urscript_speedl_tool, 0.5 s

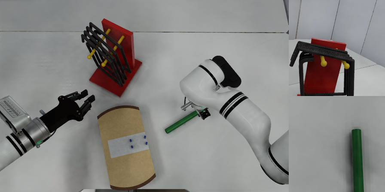R 180 813 252, 16 98 10, 53 0 -85, 31. L -153 680 246, 67 30 68, 74 -22 -64, 22. Camera 864, 1 94 34, 100 -1 0

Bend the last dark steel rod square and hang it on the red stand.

speedl(in_tool([0.012, 0.001, -0.054, 0.00, 0.00, 0.00]), a=5) # right
rq_move(126) # right
speedl(in_tool([0.000, 0.000, 0.000, 0.00, 0.00, 0.00]), a=5) # left
rq_move(163) # left
